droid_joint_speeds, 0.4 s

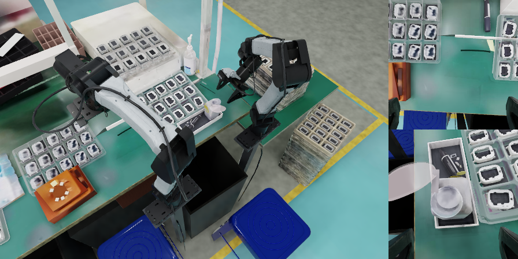R joints -27 76 45 -73 -43 -111, 185 -195 118, 14 69 -71, 98 -19 1, 80. L joints 12 77 98 -84 6 11, 274 272 313, 45 -1 -89, -1 -100 1, 98. Camera -261 352 912, 41 -35 -84, -65 -76 0

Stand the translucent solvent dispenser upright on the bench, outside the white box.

[0.39, 0.04, -0.36, 0.68, -0.06, 0.42, 0.18, 0.00, 0.00, 0.00, 0.00, 0.00, 0.00, 0.00]
